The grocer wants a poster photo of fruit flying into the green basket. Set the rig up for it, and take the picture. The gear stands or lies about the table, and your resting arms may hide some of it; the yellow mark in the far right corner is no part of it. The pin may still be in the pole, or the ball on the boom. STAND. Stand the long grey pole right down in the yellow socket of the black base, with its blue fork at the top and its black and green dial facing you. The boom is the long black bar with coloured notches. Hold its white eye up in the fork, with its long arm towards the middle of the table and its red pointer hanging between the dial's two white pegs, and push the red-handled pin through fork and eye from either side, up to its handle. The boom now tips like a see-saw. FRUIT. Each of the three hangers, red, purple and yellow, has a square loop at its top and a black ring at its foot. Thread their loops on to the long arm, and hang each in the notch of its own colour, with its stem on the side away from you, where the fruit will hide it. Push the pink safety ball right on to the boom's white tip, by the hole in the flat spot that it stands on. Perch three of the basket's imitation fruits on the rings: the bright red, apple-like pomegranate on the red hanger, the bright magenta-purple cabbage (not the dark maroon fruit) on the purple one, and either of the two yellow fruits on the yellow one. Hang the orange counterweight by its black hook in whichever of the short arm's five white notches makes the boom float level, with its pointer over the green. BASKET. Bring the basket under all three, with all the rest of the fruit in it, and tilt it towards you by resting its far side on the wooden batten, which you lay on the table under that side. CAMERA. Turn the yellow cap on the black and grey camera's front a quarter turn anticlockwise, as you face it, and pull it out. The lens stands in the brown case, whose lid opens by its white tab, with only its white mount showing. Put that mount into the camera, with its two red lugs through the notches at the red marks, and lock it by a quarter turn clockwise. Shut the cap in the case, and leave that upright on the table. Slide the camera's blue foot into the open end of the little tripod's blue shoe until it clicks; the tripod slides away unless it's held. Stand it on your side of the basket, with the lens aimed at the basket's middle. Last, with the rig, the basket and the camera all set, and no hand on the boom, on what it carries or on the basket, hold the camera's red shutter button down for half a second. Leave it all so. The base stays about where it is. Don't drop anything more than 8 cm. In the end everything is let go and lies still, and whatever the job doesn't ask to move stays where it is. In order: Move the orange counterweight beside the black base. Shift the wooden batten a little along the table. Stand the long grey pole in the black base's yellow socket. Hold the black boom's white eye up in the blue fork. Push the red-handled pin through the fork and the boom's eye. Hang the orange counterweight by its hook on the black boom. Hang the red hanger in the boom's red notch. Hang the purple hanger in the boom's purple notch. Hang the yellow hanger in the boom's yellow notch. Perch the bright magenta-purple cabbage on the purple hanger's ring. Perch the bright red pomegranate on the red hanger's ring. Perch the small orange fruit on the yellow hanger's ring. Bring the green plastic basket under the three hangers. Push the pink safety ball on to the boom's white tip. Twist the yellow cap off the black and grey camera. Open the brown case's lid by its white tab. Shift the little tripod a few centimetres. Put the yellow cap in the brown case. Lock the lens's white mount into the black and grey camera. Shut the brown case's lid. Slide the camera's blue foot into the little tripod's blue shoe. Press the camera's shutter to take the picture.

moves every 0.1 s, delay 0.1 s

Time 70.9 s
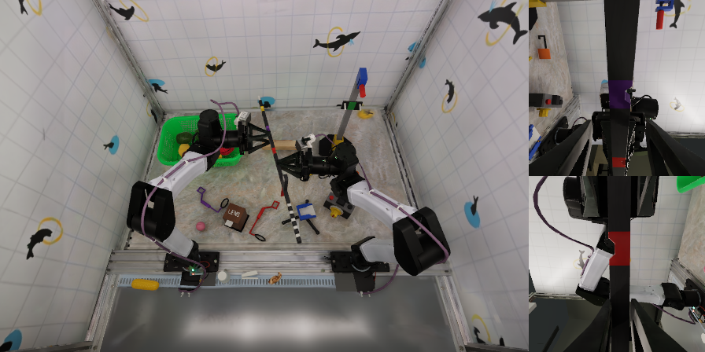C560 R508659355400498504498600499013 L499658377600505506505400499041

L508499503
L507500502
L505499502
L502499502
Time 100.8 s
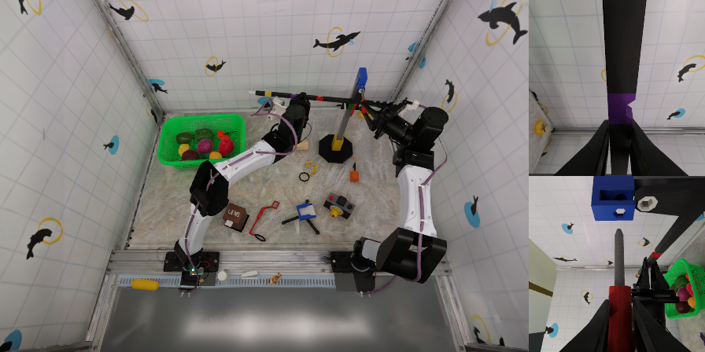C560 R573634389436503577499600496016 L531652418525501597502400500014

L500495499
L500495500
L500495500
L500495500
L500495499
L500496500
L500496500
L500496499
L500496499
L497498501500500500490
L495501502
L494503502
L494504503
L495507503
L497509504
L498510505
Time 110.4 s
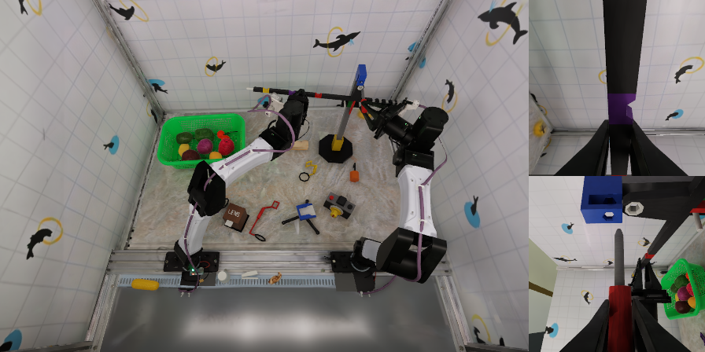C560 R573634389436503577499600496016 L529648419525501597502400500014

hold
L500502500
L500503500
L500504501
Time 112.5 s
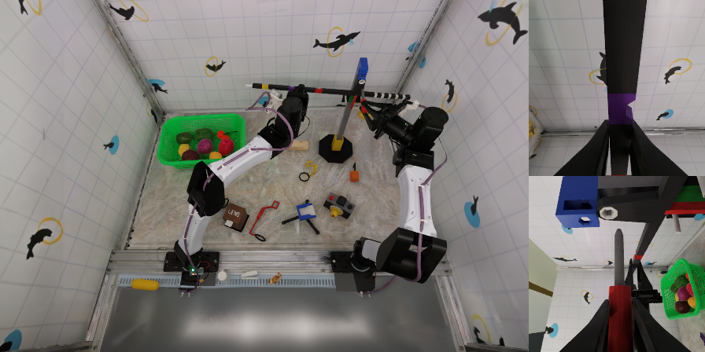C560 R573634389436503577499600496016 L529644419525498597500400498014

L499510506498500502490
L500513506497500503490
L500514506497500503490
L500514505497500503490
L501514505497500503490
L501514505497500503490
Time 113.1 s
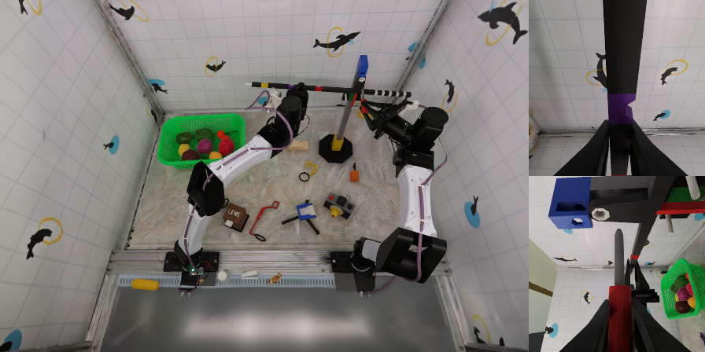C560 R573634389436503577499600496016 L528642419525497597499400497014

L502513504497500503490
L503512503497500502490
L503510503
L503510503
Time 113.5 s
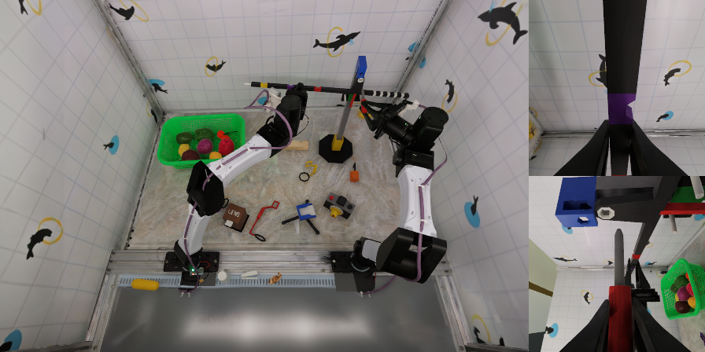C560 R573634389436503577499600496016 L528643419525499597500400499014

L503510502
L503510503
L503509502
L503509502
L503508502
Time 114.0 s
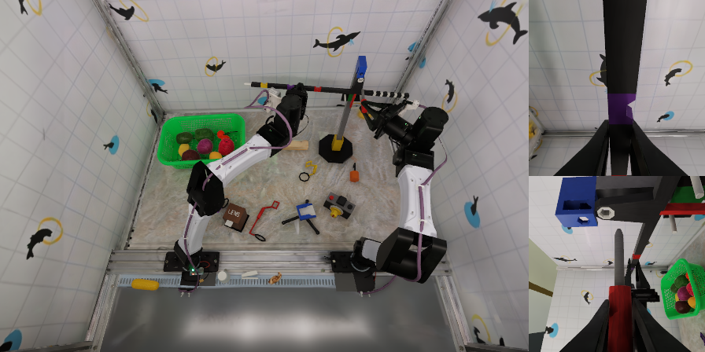C560 R573634389436503577499600496016 L528643419525499597500400499014

L502508502
L502507502
L501505501
L501505501
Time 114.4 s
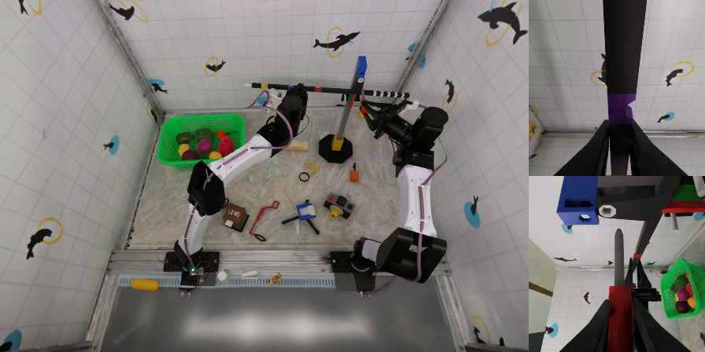C560 R573634389436503577499600496016 L528644420525500597499400500014

L501505501
L501504501
L500504501
L500503500
hold
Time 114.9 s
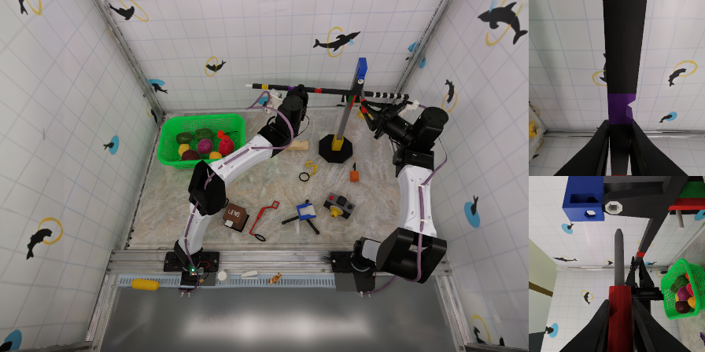C560 R573634389436503577499600496016 L529646420525500597500400500014

L499497499
L498497499
L499497499
L499497499
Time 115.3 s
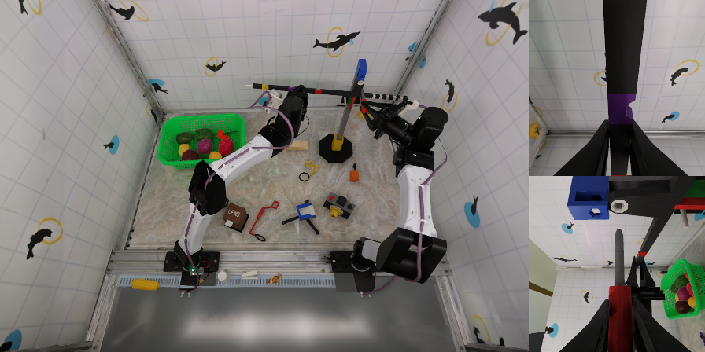C560 R573634389436503577499600496016 L529646420525501597501400500014

L499497499
L499497499
L499497499
L498500499
L498503500
L498503500
L497503500
L498501498
L498499497501501499490
L498497497
L498495496
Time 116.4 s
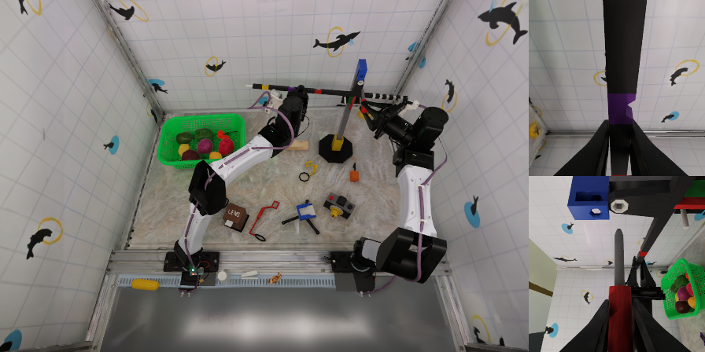C560 R573634389436503577499600496016 L529646420525500597501400500014

L498493497
L498492497
L498491497
L498490497
L498490497
L498491497
L498491497
L498491497500500500490
L498491497
L498491497
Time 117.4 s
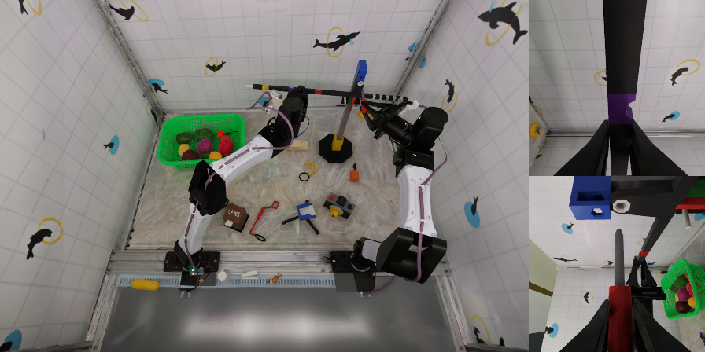C560 R573634389436503577499600496016 L529647420525501597501400500014

L498491497
L498492497
L498492498
L498492498
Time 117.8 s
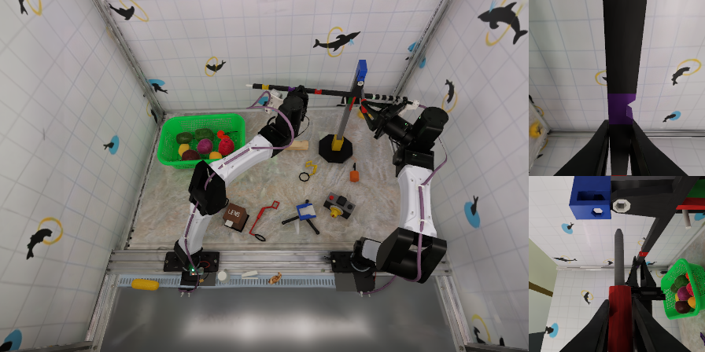C560 R573634389436503577499600496016 L529646420525501597502400501014

L499493498
L499493498
L499493498
L499494498
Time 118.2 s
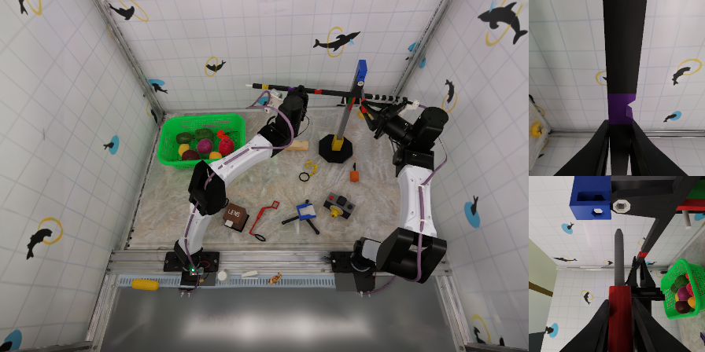C560 R573634389436503577499600496016 L529646420525502597503400501014

L499494498
L500494499
L499494499
L499495499
L499495499
L500495499
L500495500
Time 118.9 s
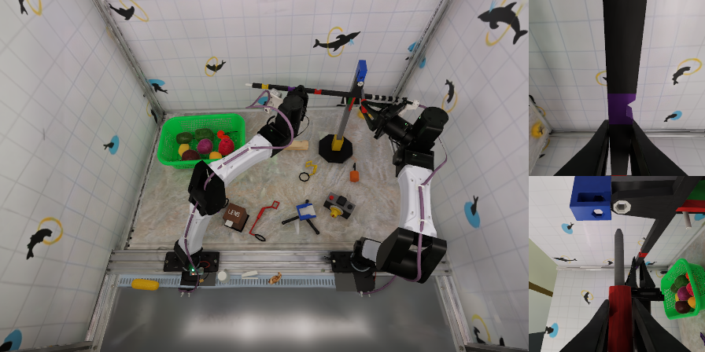C560 R573634389436503577499600496016 L529646420525502597503400501014

L499496500
L499495500
L500496499
L500496499
L500496500
L499496500
L500496500
L500496499
L500496500
L498498500
L496500501
L497501501
L496503501
L497502502
L497501503
L498499503
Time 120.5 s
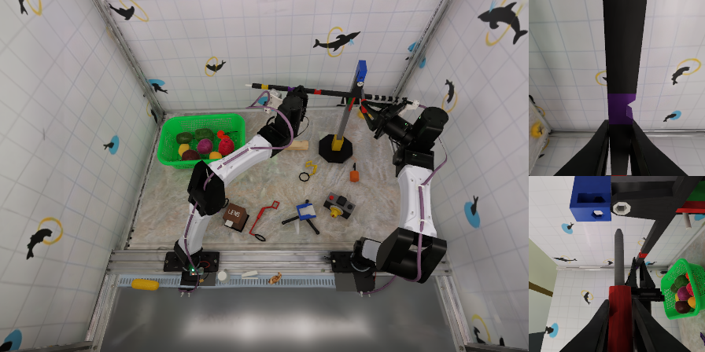C560 R573634389436503577499600496016 L528646420525502597503400501014

L498498503
L498496503
L498495503
L497494503
L497492503
L497492503
L497492503
L498493503
L498493503
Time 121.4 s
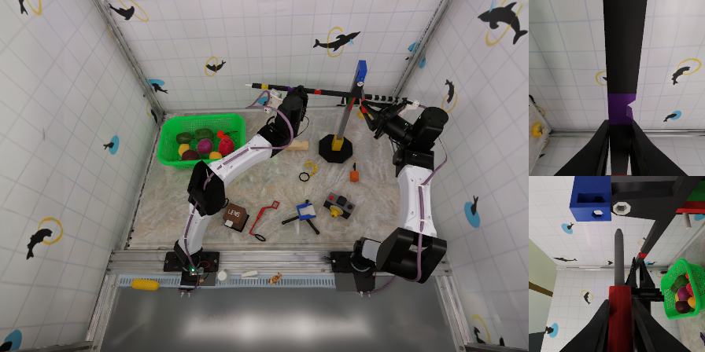C560 R573634389436503577499600496016 L528646420525502597503400501014

L498494503
L498495503
L499496503
L499496503502500497490
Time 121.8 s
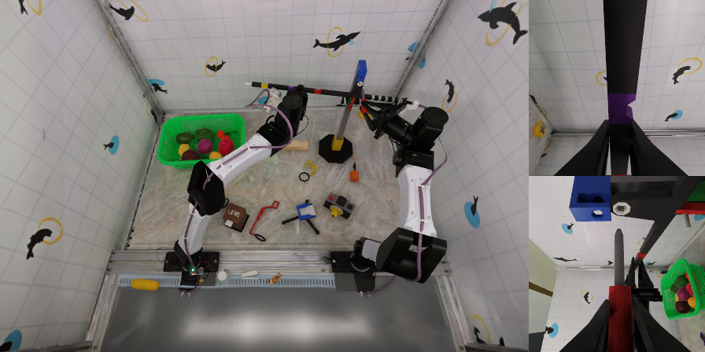C560 R573634389436503577499600496016 L528645420526503597504400502014

L499496502502499497490
L499496502502499497490
L499496502502499497490
L500496501502500497490
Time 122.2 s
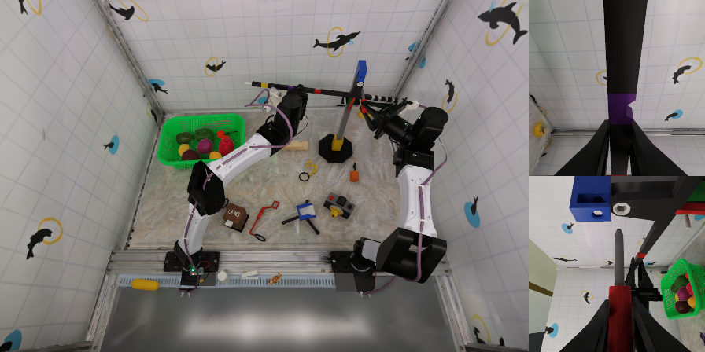C560 R573634389436503577499600496016 L528645420526503596505400502014

L500496501
L499496501
L500496501
L500496501
L500496501
L500496501
L500499500
L501501500501500498490
L501502500
L502503499
L502505498
L503506498
L503508498
L503509498
L503510498
L503511497
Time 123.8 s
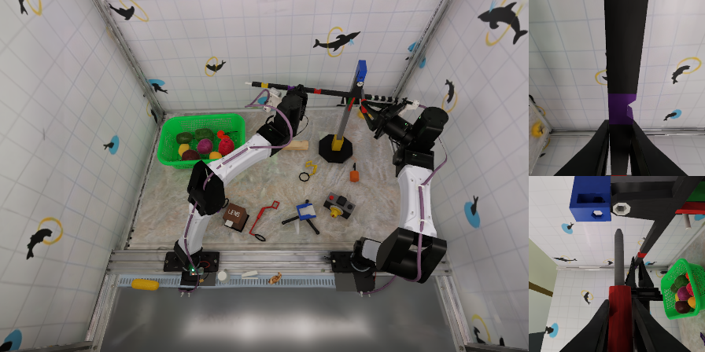C560 R573634389436503577499600496016 L528646420526502596504400501014

L503512497
L503514497
L503515497
L504516497
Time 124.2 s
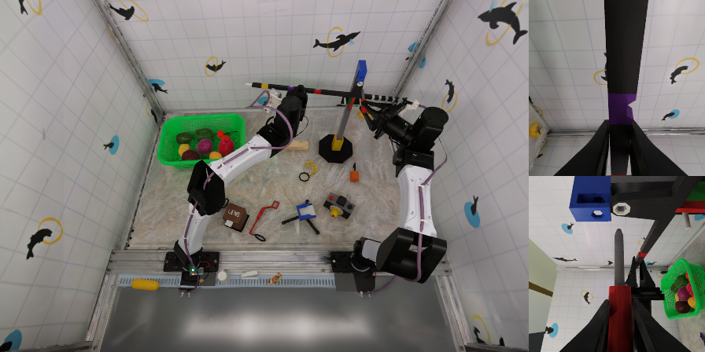C560 R573634389436503577499600496016 L528646420526500596502400499014

L504517496
L504518496
L504519495
L504520495
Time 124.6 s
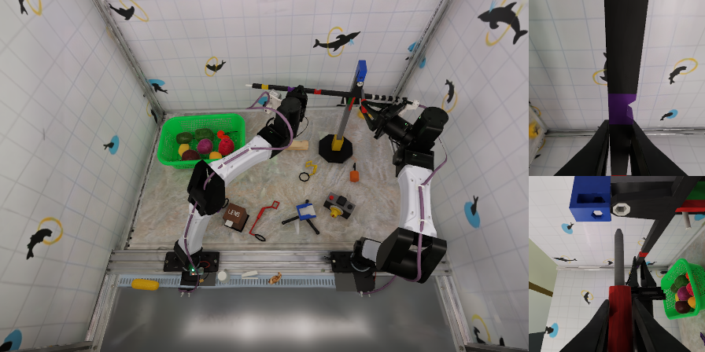C560 R573634389436503577499600496016 L528646420526499596501400498014

L504519495
L505518495498500502490
L504518495498500503490
L504517495498500502490
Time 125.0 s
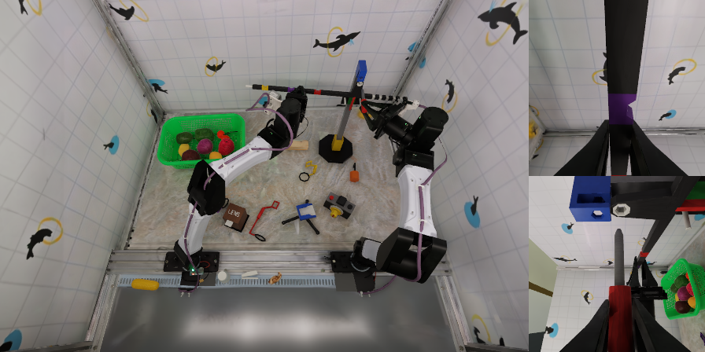C560 R573634389436503577499600496016 L529647420526498596500400498014

L505517495497500503490
L505517495497500503490
L504515495497499504490
L502514497497499504490
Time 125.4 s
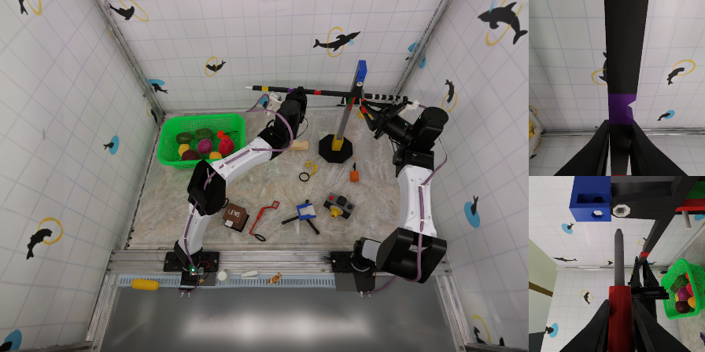C560 R573634389436503577499600496016 L529648420526497596498400497014

L502513497497499505490
L501512498497500505490
L501511499497500506490
L501510499498500506490
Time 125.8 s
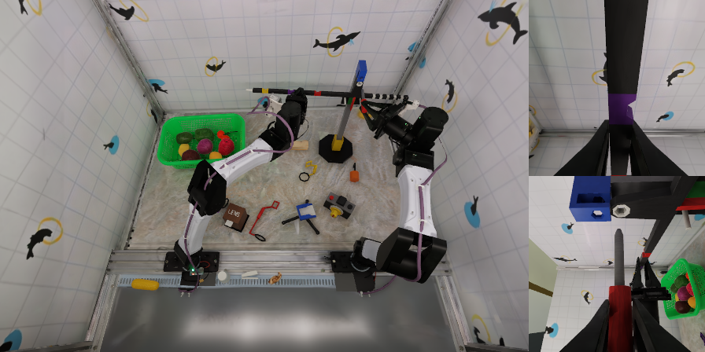C560 R573634389436503577499600496016 L529649420525497597496400498014

L501509499498500506490
L501509499498500506490
L501509499498500506490
L501509500498500506490
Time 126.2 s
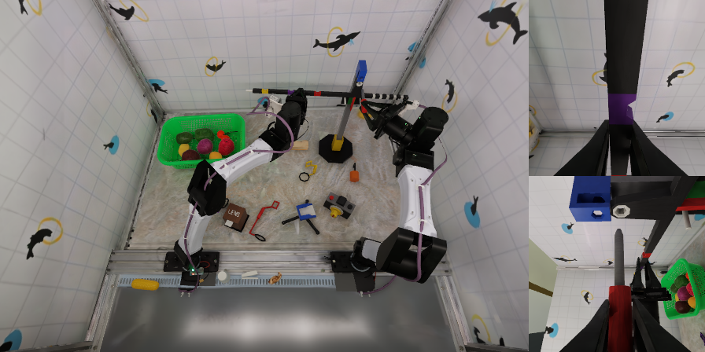C560 R573634389436503577499600496016 L529649420525497597496400498014

L501509500498501506490
L502509500498501505490
L502510500498501504490
L503510501498501504490
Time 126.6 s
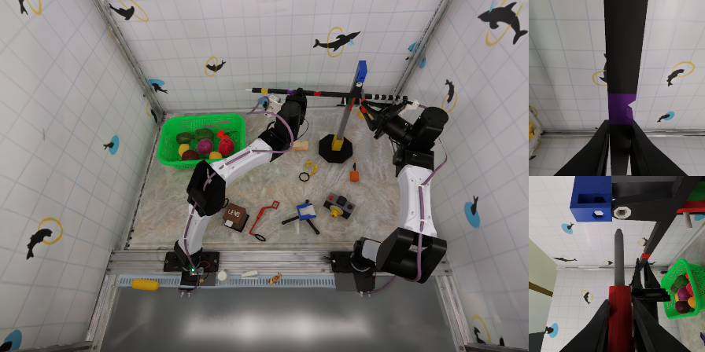C560 R573634389436503577499600496016 L528649419525498597499400498014

L502506501
L502502501
L502500501
L502499501
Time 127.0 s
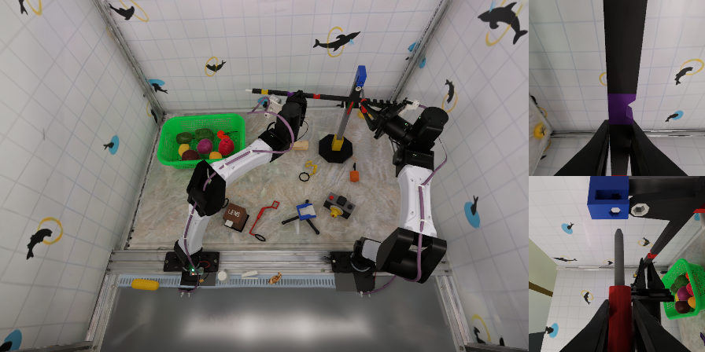C560 R573634389436503577499600496016 L528651419525500597502400500014

L502500501
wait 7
L501502501
L500504501499500499490
L500506501
L500507501
L500508500
L500510500
L502511499
L503510499
L503509499500498498490
L502509498500498497490
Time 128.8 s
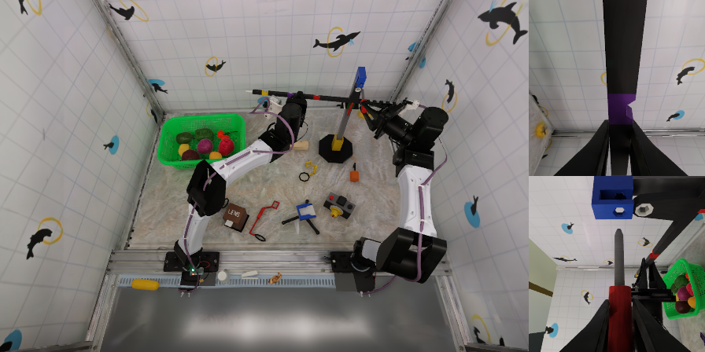C560 R573634389436503577499600496016 L528652419525500597502400500014

L502509499500497497490
L501509500500497497490
L499508501499497497490
L499508501499497498490
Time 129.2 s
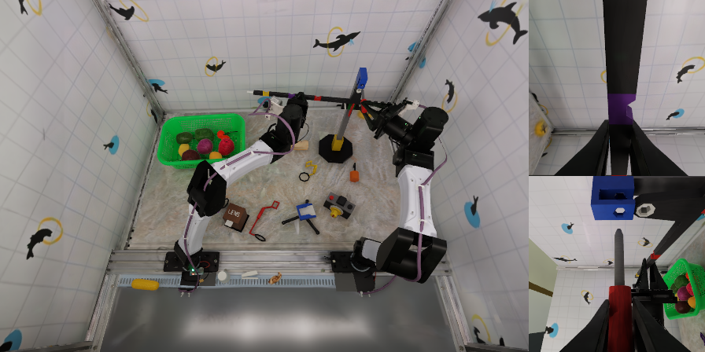C560 R573634389436503577499600496016 L529652419526500597502400500014

L499508501500497498490
L499508501500497498490
L500507501
L501505501
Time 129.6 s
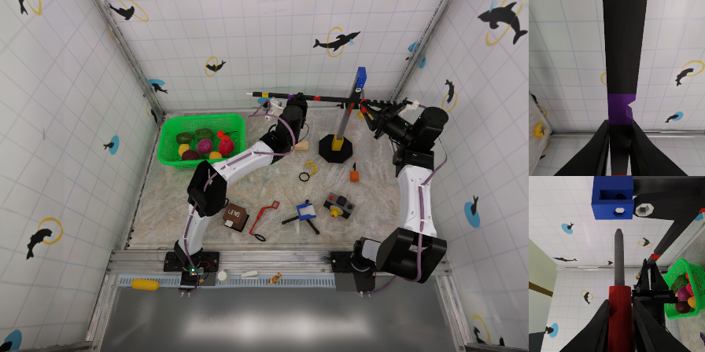C560 R573634389436503577499600496016 L529653418523500597500400500014

L501505502
L501504502
L500503502
L499502501
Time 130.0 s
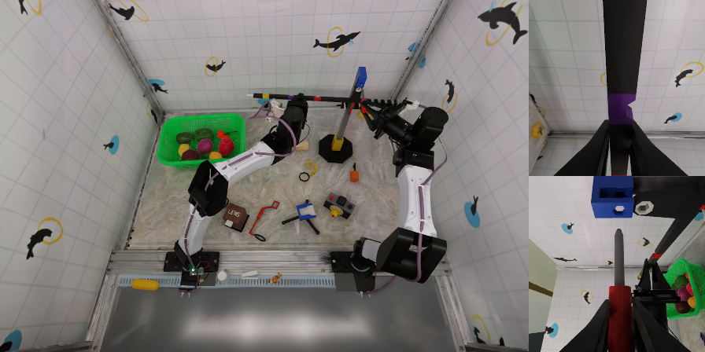C560 R573634389436503577499600496016 L529653419523499597499400499014

L499502501
L499502501
L499502501
L499502501
L499502501
L499502501
L499502501
L499502501
L499502501
hold
L500505501
L500508501498500502490
L499510501
L499511502
L499512503
L500513503
L500510503499500501490
L500508503500501501490
L500506503
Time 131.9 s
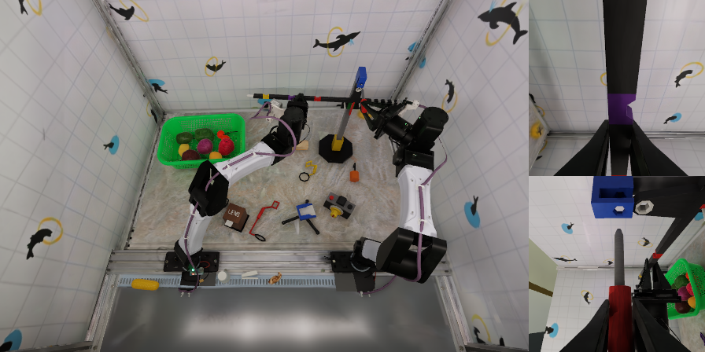C560 R573634389436503577499600496016 L529654419523499597498400499014

L499504503
L500503503
L499503503
L499503503
L499503503
L500503503
L499503503
L500503503
L500503502
L500503502
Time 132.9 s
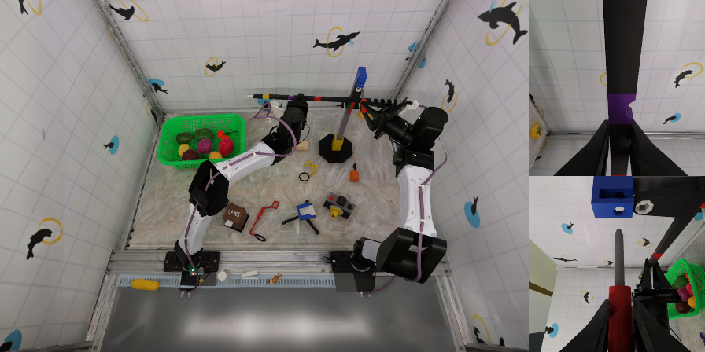C560 R573634389436503577499600496016 L529654419523498597498400499014

L501504501
L502505500498501502490
L502505499
L502505499
L502505500
L502504500
L501504500
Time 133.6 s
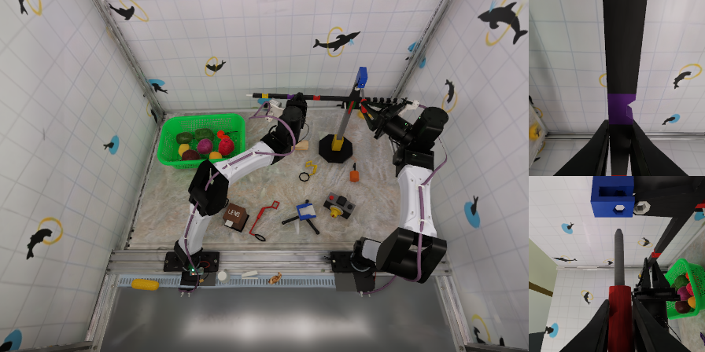C560 R573634389436503577499600496016 L529654420523498597498400499014

L501503500
hold
hold
L501498499
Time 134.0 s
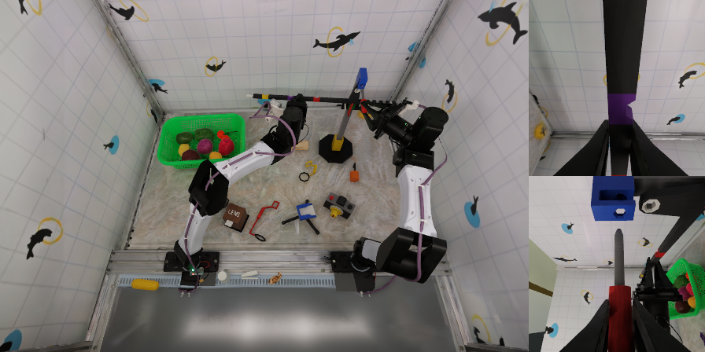C560 R573634389436503577499600496016 L529655420523500597499400500014

L501497499
L501497499
L500497499
hold
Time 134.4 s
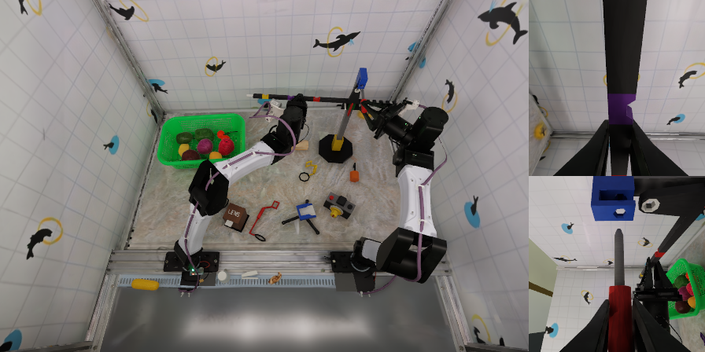C560 R573634389436503577499600496016 L529655420523500597499400500014

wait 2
L502498497
L504498495
L503498495
L502498496
L503497495
L503497494
L503497493
L503497493
L503497493
L502497494
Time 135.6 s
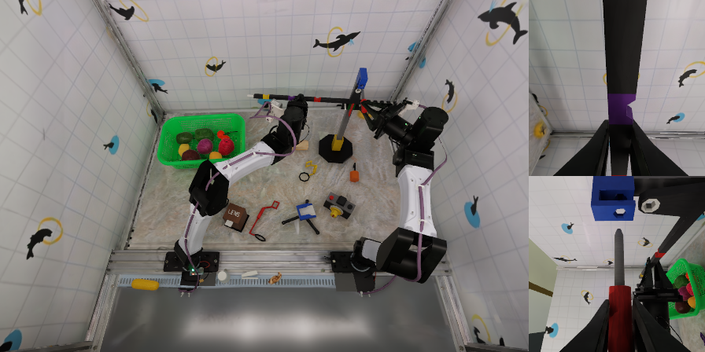C560 R573634389436503577499600496016 L529655419524500597499400500014

L501497494
L500497495
L500497495
L499497496
L498497497
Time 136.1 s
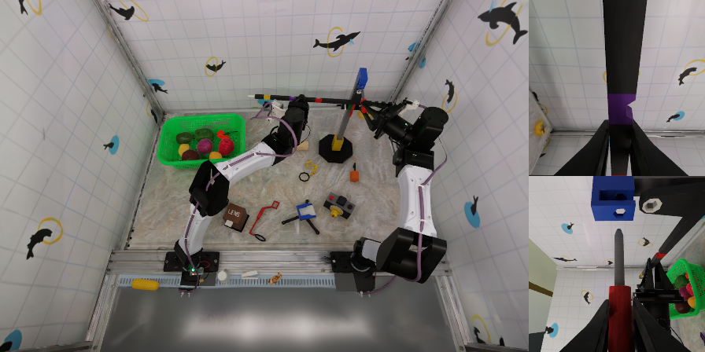C560 R573634389436503577499600496016 L530655418524500597499400500014

L497497498
L497497499
L497497499
L498497499
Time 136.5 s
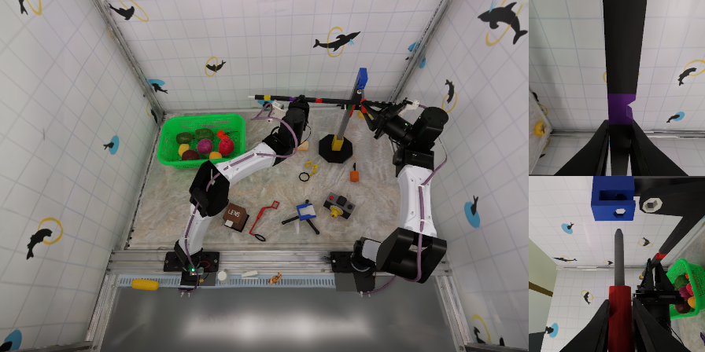C560 R573634389436503577499600496016 L530655418523500597499400500014

L498498499
L498497499
L498498499
L499497499
L498497499
L499496499
L499496499
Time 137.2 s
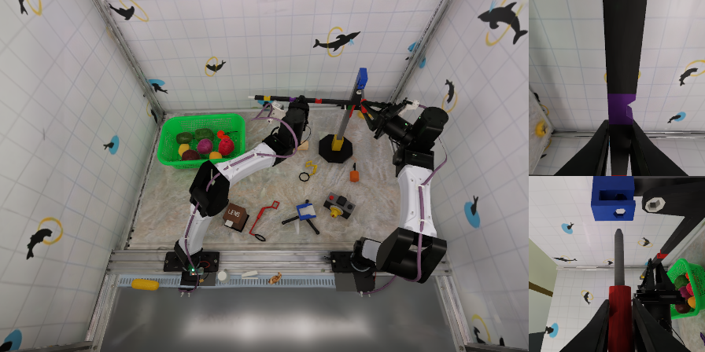C560 R573634389436503577499600496016 L530655418523501597500400501014

L499496499
L499495499
L499496499
L499498500
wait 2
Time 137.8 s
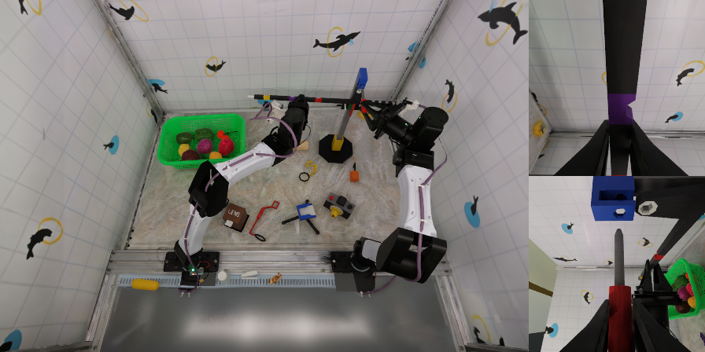C560 R573634389436503577499600496016 L530654418523500597499400500014

hold
L501502500
L502502501
L503502501
L504502501
L504501500
L504501501
L504501501
L504501501
L504501501
L504500501
L504500501
L504501501
L503503501
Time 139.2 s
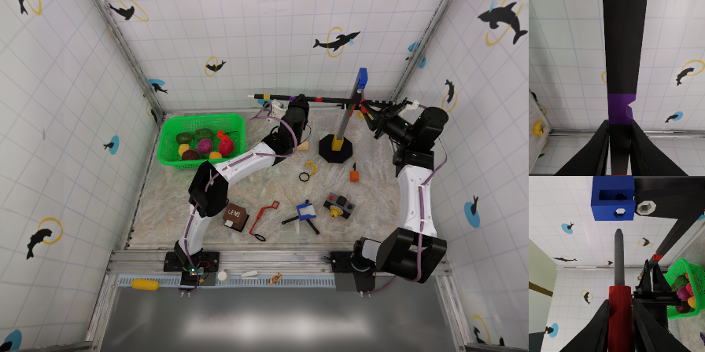C560 R573634389436503577499600496016 L530653417523500597499400500014

L503503501
L502503502
L502503502
L502503502
L501503501
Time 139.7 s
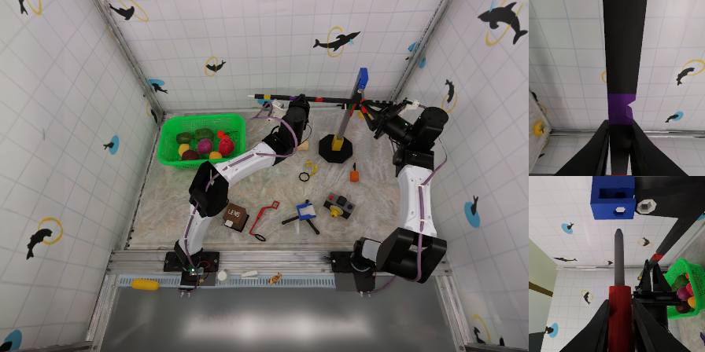C560 R573634389436503577499600496016 L530653417523500597499400500014

L501503501
L501503501
L501503501
L500502500
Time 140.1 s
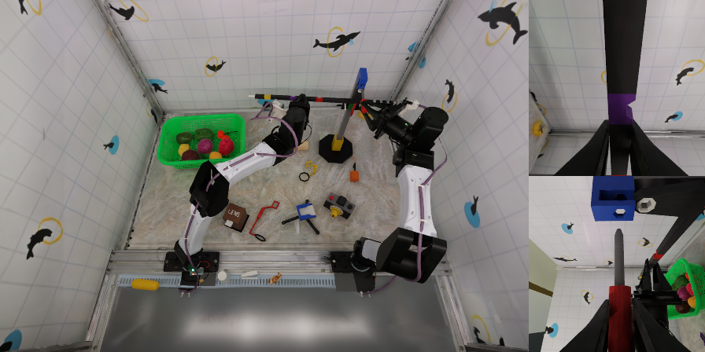C560 R573634389436503577499600496016 L531653418523500597499400500014

L500502500
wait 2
L500502500
L500502500
L500502500
L500502500
L500501500
L500499500
L500498500
L500497500
L499496500
L499495501
L499494501
L499494501
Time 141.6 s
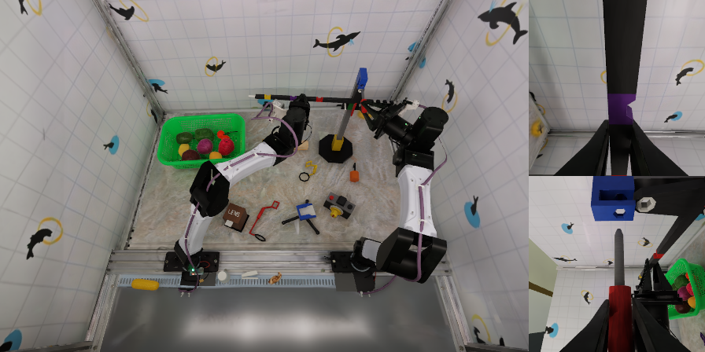C560 R573634389436503577499600496016 L531653418523499597498400500014

L499496501
L499498501
L499498501
L499498501
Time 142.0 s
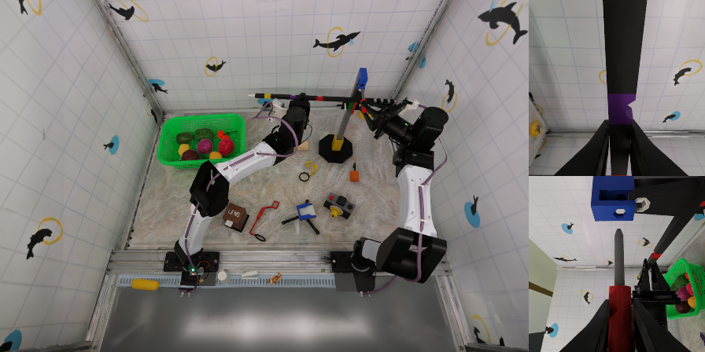C560 R573634389436503577499600496016 L531652418523499597498400499014

hold
hold
hold
hold
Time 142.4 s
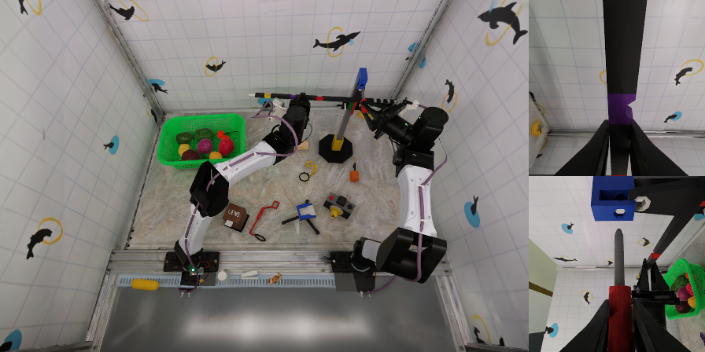C560 R573634389436503577499600496016 L531652418523500597499400500014

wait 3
R500500501 L499495500
R500501502 L498492500
R501501504 L497491500
R501501505 L497491500
